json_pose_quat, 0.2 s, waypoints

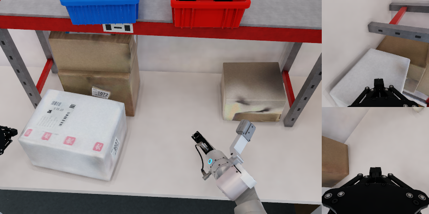R 615 -85 78, 81 31 -50, -19 -67 -71, 0. L 555 458 116, 79 -37 -48, 50 -6 86, 0. Camera 107 -17 868, 61 5 -79, 9 -100 0
{"right": {"position": [0.615, -0.085, 0.078], "rotation": [0.308, -0.827, 0.260, -0.392], "gripper": 0.000}, "left": {"position": [0.555, 0.458, 0.116], "rotation": [0.448, 0.687, 0.519, 0.239], "gripper": 0.000}}

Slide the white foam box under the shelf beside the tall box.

{"right": {"position": [0.567, 0.004, 0.084], "rotation": [0.437, -0.772, 0.370, -0.275]}, "left": {"position": [0.555, 0.458, 0.117], "rotation": [0.452, 0.687, 0.517, 0.238]}}
